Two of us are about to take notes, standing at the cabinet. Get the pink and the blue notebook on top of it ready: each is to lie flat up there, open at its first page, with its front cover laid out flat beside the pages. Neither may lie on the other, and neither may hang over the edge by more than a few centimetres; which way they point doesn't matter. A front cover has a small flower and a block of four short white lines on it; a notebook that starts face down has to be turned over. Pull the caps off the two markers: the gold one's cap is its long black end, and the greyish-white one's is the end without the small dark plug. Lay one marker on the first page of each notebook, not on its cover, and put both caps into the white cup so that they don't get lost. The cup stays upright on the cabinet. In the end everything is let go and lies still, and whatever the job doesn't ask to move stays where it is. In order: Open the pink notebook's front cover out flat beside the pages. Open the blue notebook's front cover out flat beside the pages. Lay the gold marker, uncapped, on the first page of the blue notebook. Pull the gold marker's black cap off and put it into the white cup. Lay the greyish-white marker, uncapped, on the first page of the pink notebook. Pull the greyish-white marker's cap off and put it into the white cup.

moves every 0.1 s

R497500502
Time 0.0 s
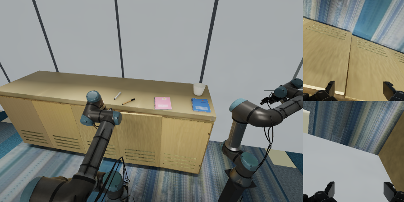C531 R752680530492588548401499485088 L412676475494586551401503483088

R488499509500500502500
R474498520501500504500
R456496532501500506500
R435494544501500509500
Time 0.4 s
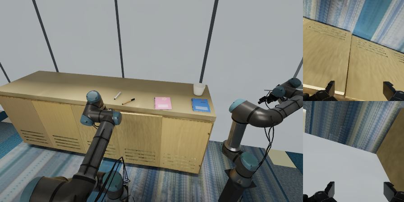C531 R747679534489587548401496485088 L412676475494586551401503483088

R414492553501500511500
R393490558500499514500
R372488560500499516500
R395490546500499513500
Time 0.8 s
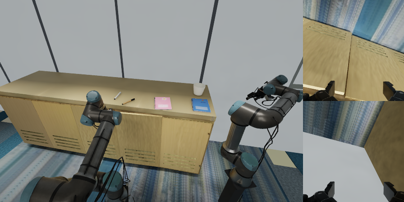C531 R728678546481586548402487485088 L412676475494586551401503483088

R381488542499499515500
R365488536497499516500
R390491527497499513500
R369489522495498516500
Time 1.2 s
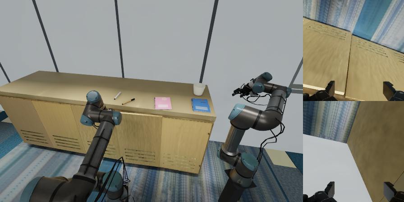C531 R695675557469583546405474484088 L412676475494586551401503483088

R351488513493498518500
R378490508494498514500
R359488498492497516500
R396490495494498512500
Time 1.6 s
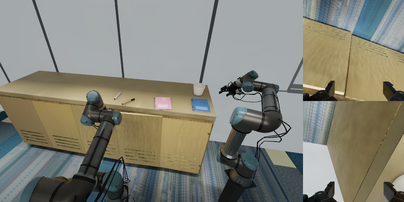C531 R664673559458581541409461484088 L412676475494586551401503483088

R375488485491497514500
R358486472489497516500
R382489474490497513500
R368487461488497514500
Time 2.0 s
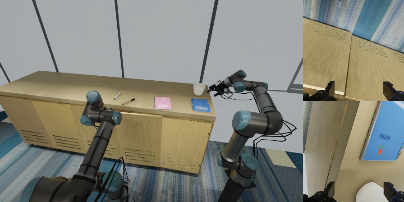C531 R633670555448578534415449486088 L412676475494586551401503483088

R404490468491497510500
R390489455488497511500
R380488442485496511500
R403490450488497509500
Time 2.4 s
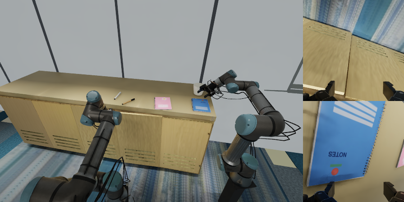C531 R607668545440576525421440489088 L412676475494586551401503483088

R396489438486496509500
R398488431485496509500
R398487423484495509500
R421490437487496507500
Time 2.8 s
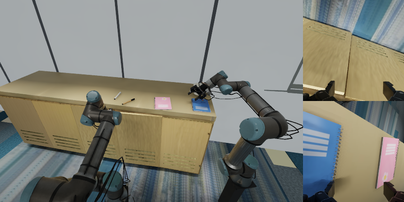C531 R583665529433573514425434495088 L412676475494586551401503483088

R429490437487496506500
R439491442489497505500
R448492447490497504500
R460493457492498503500
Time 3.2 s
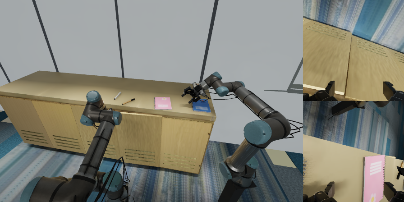C531 R567663515430571505429430499088 L412676475494586551401503483088

R473496470495498502500
R484498482497499501500
R492499490
R496499495
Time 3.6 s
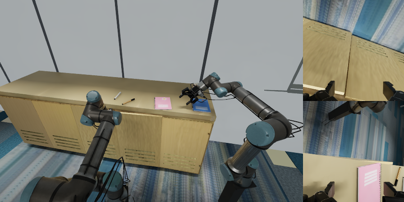C531 R562663510429571501429429501088 L412676475494586551401503483088

R498499498
hold
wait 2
R485504512
R451516537
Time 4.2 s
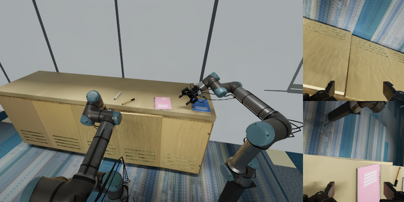C531 R561663510429571501429429501088 L412676475494586551401503483088

R414533558500499500500
R420531552
R419534547
R443526531
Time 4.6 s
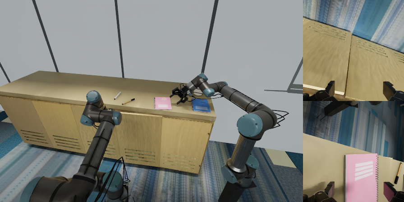C531 R543670522429571501429429500088 L412676475494586551401503483088

R463517519
R479510510
R489505505
R495502503
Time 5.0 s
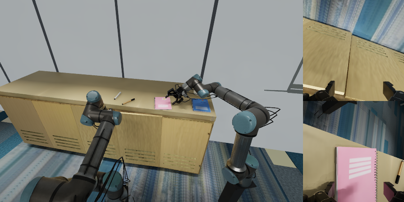C531 R536673526429571500429429500088 L412676475494586551401503483088

R498501502
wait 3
R500501500
R500502500
R500503500
R500504500
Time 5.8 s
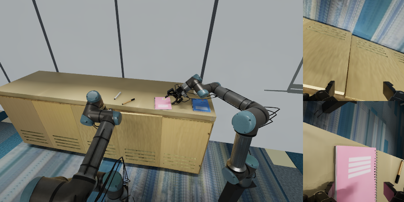C531 R536673526429571501429429500088 L412676475494586551401503483088

R500506499
R500506499
R500506499
R500505499
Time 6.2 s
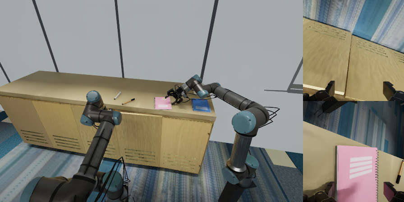C531 R536674526429571501429429500088 L412676475494586551401503483088

R500504499
R500503499
R500502499
hold
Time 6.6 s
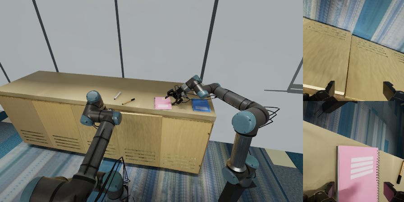C531 R536675526429571501429429500088 L412676475494586551401503483088

hold
hold
hold
hold
R500500500
R500501500
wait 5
R500502500
R500502500
R500502500
R500502500
R500502500
R500502500
R500502500
R500502500
R500502500
R500502500
R500502500
R500502500
R500502500
R500502500
R500502500
R499500502
R498499503499501500500
R496499503
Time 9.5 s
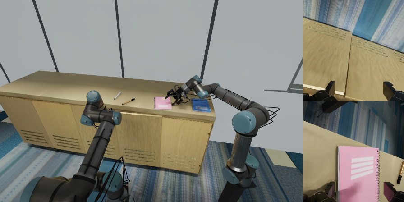C531 R535675526429571501429429500088 L412676475494586551401503483088

R494499503
R493498502
R493498501
R492498501
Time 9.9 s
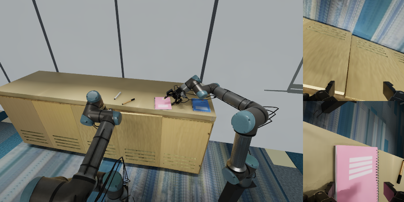C531 R534675526429571501429429501088 L412676475494586551401503483088

R492498501
R492498501
R492498501
R492498501
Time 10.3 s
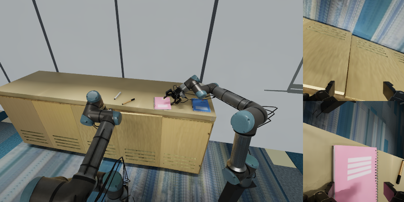C531 R532675526429571501429429501088 L412676475494586551401503483088

R492498501
R492498501
R492497502
R492497502
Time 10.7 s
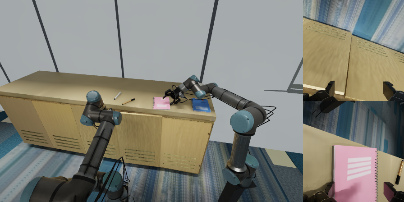C531 R531675526429571501429429501088 L412676475494586551401503483088

R492497501
R491497501
R490496501
R491494501
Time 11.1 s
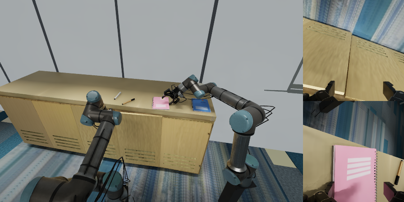C531 R529674526429571501429429501088 L412676475494586551401503483088

R492492501
R493491501
R494490501
R495489501
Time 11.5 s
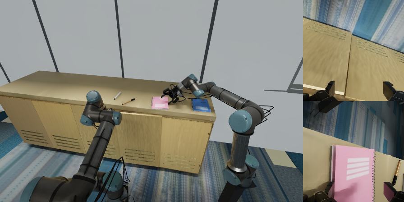C531 R527672526429571501429429501088 L412676475494586551401503483088

R496488501
R497490501
R498493501
R499499501
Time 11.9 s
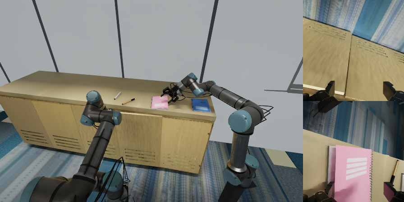C531 R526670527429571501429429501088 L412676475494586551401503483088

R499504501
R497508501
R494510501
R492509501
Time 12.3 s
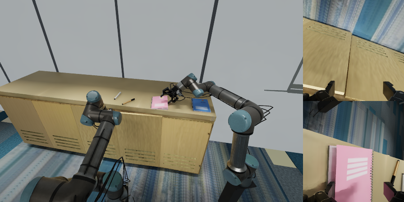C531 R526671527429571501430429501088 L412676475494586551401503483088

R491507501
R492501501
R493496501
R493488501
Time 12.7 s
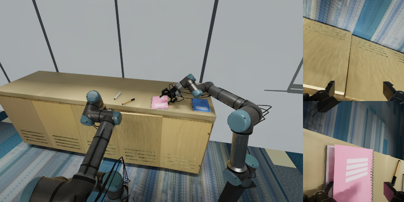C531 R524672527429571501429429501088 L412676475494586551401503483088

R493482501
R494479501
R495481500
R494480500
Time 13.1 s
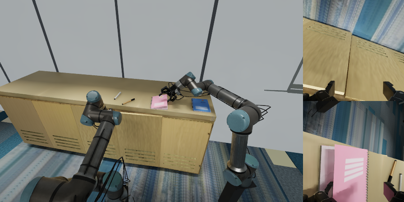C531 R522668527429571501429429501088 L412676475494586551401503483088

R493480500
R492478501
R492480501
R494485501
